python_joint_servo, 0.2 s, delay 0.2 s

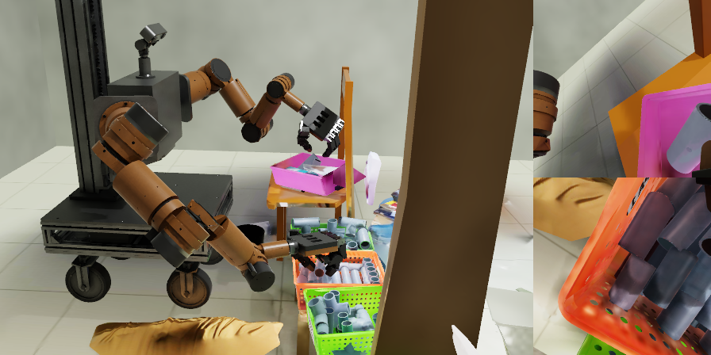R joints 135 -53 -5 54 -79 -51 -22, 586 -299 89, 6 10 -99, -99 11 -5, 28, tips -99 -75 148, -98 -117 147, -65 -121 142, -37 -90 43, -19 -109 35. L joints -127 -86 -98 112 0 -90 -145, 552 274 334, -27 51 -81, 95 27 -14, 57, tips -95 73 150, -108 132 156, -83 148 151, -36 90 43, -18 109 35. Camera 568 -1835 973, -10 93 -34, 99 11 0
right.servo_j([2.354, -0.919, -0.091, 0.950, -1.376, -0.892, -0.380])
right.gripper.move(0.028)
right.move_thumb(-0.099, -0.075, 0.148)
right.move_index(-0.098, -0.117, 0.147)
right.move_middle(-0.065, -0.121, 0.142)
right.move_ring(-0.037, -0.090, 0.043)
right.move_little(-0.019, -0.109, 0.035)
left.servo_j([-2.223, -1.498, -1.709, 1.952, -0.004, -1.578, -2.537])
left.gripper.move(0.057)
left.move_thumb(-0.095, 0.073, 0.150)
left.move_index(-0.108, 0.132, 0.156)
left.move_middle(-0.083, 0.148, 0.151)
left.move_ring(-0.036, 0.090, 0.043)
left.move_little(-0.018, 0.109, 0.035)

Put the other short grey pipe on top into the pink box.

right.servo_j([2.360, -0.867, -0.047, 1.054, -1.350, -0.866, -0.456])
right.gripper.move(0.026)
right.move_thumb(-0.100, -0.075, 0.148)
right.move_index(-0.098, -0.116, 0.147)
right.move_middle(-0.065, -0.121, 0.141)
right.move_ring(-0.037, -0.091, 0.042)
left.gripper.move(0.056)
left.move_ring(-0.037, 0.090, 0.043)
